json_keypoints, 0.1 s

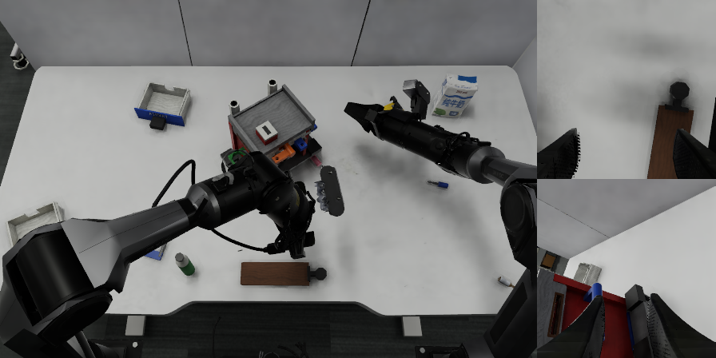R 474 -150 136, 63 71 -31, 26 -57 -78, 28. L 231 -38 138, 7 -30 -95, -99 -14 -3, 61. Camera -14 16 840, 43 1 -90, 2 -100 0
{"right": {"points": [398.5, -235.5, 173.1, 467.6, -136.1, 155.0, 480.3, -163.5, 117.4]}, "left": {"points": [223.1, -2.0, 252.2, 191.3, -44.2, 137.1, 271.7, -32.5, 139.3]}}

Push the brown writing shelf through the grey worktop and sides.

{"right": {"points": [398.5, -235.5, 173.0, 467.6, -136.0, 155.3, 480.4, -163.7, 117.1]}, "left": {"points": [195.7, -6.0, 223.8, 158.5, -29.3, 104.8, 240.4, -22.6, 106.2]}}
